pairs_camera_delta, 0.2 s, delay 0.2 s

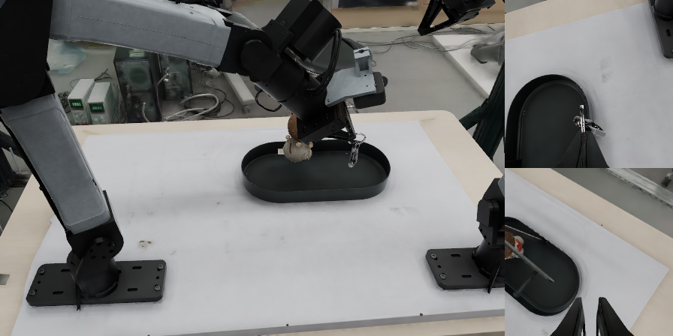R 305 -247 728, -44 39 81, 76 -32 57, 11. L 150 -55 656, 70 43 57, -2 81 -58, 2. Camera 557, 0 -77 -64

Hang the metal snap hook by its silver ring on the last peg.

R: position x=+0 y=+0 z=+0 grip=-1 | L: position x=+48 y=-41 z=+14 rotation rx=-12.1 ry=+0.8 rz=-3.3 grip=-2
